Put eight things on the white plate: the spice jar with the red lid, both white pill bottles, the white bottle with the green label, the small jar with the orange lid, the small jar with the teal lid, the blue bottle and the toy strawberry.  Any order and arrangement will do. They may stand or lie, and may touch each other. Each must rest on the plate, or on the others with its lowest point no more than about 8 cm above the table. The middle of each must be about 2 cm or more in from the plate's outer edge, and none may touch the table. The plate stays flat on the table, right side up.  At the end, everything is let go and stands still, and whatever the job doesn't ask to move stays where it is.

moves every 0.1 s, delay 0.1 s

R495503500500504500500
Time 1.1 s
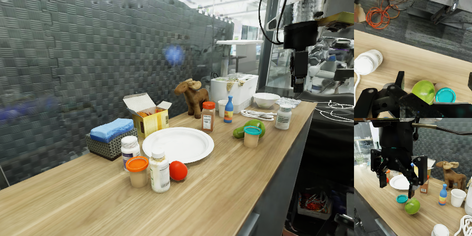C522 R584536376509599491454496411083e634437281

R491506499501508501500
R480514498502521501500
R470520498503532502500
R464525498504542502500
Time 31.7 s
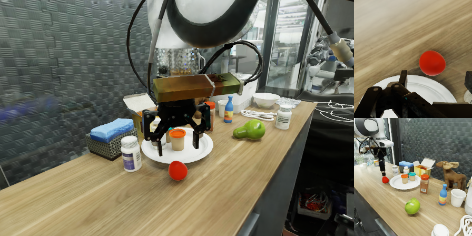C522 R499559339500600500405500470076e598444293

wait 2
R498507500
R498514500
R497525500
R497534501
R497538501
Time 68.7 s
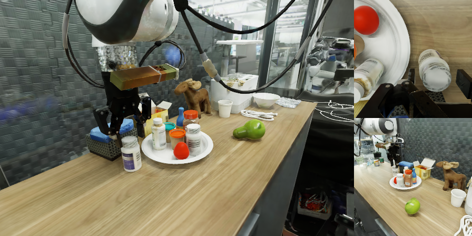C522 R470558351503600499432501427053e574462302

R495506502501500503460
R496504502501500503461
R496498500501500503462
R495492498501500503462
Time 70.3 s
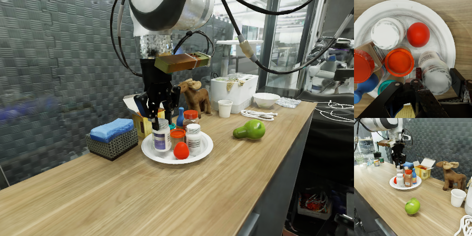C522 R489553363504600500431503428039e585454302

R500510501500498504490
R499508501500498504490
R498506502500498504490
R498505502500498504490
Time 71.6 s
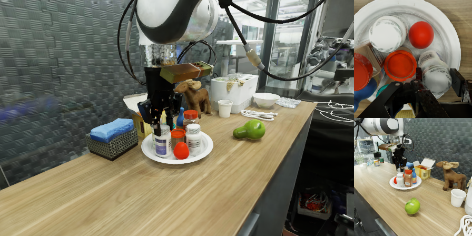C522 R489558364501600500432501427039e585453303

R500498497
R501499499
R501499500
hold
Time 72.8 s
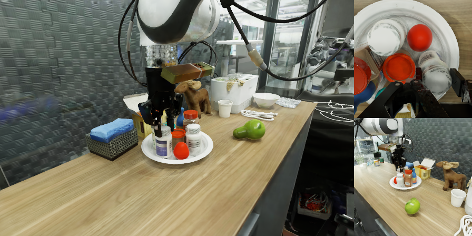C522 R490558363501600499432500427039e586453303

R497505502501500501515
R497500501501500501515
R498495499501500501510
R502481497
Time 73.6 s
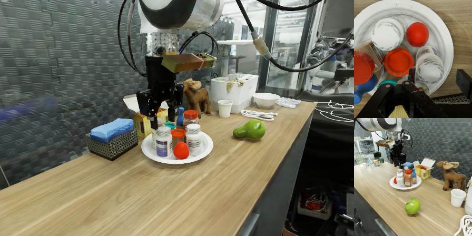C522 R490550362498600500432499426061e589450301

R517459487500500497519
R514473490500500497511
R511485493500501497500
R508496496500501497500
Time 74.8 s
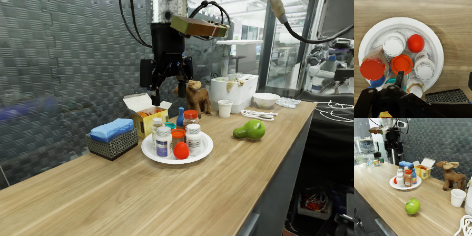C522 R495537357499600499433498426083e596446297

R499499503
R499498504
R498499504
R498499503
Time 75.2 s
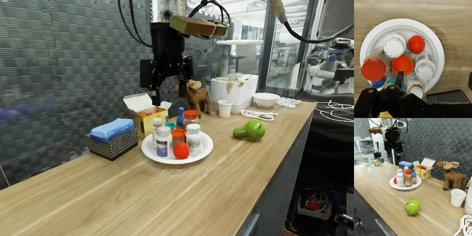C522 R495536357500600499432500427083e596446297

R498501502
R498502501
R498502501
R498502501
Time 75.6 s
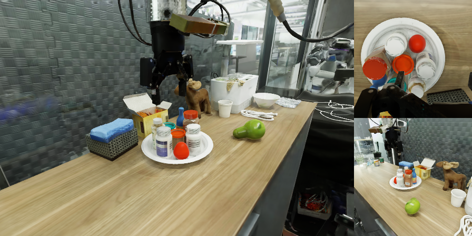C522 R495536358500600500432500427083e596446297

R499502501
hold
hold
hold
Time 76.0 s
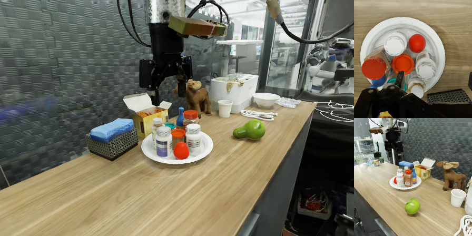C522 R495536358500600500432500427083e595446297

hold
hold
hold
hold
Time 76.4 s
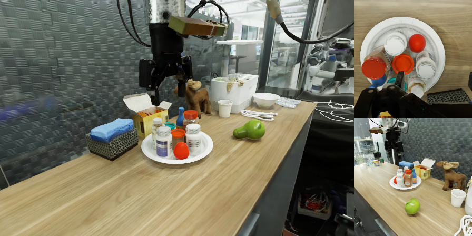C522 R495536358500600500432500427083e595446297

hold
hold
hold
hold
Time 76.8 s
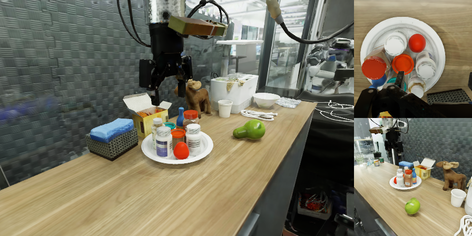C522 R495536358500600500432500427083e595446297

hold
hold
hold
hold
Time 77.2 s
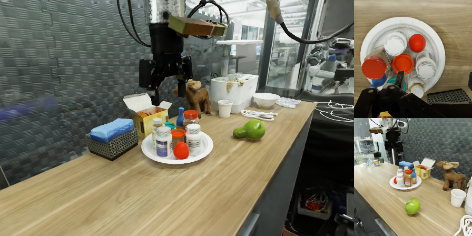C522 R495536358500600500432500427083e595446297

done
